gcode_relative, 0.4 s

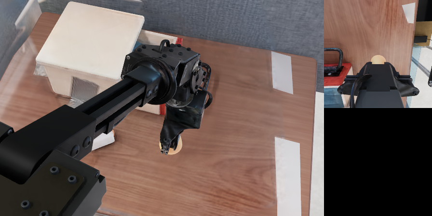R 291 -64 92, -6 1 -100, -100 3 6, 23. Camera 13 -118 612, 51 13 -85, 25 -97 0

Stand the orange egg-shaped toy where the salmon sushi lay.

G91 G1 X-28.6 Y-30.9 Z-21.3 A0.1 B-0.2 C-0.1 S0.0
